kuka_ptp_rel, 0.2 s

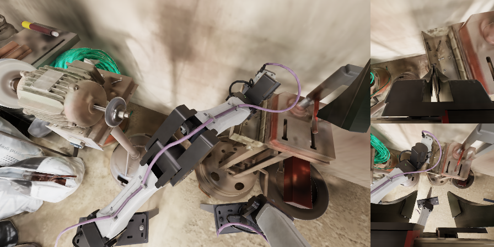R joints -40 63 104 -90 -20 -21, 163 -288 1355, 69 -14 -71, -20 -98 0, 87. L joints -54 145 119 -9 -15 -11, 414 -305 1046, 67 -49 -56, -59 -81 1, 8. Camera 60 8 1552, 46 -7 -88, -8 -100 4

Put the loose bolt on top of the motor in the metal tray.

L: PTP_REL {A1 -2.90, A2 1.02, A3 -1.56, A4 4.17, A5 1.51, A6 1.81}
L: GRIP(0.0)
